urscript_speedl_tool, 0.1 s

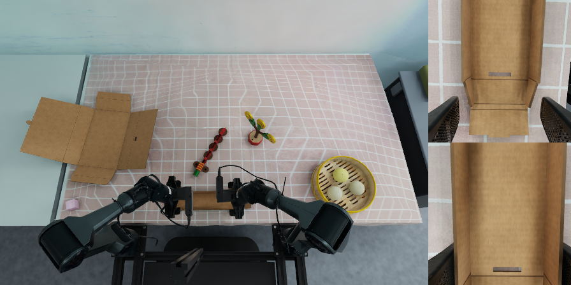R 62 1001 130, -26 97 0, -2 0 100, 73. L -135 964 129, 24 97 -2, 2 -2 -100, 69. Camera 1016, 0 94 35, 100 0 0

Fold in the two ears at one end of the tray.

speedl(in_tool([0.000, 0.000, 0.000, 0.00, 0.00, 0.00]), a=5) # right
rq_move(69) # right
speedl(in_tool([0.000, 0.000, 0.000, 0.00, 0.00, 0.00]), a=5) # left
rq_move(39) # left
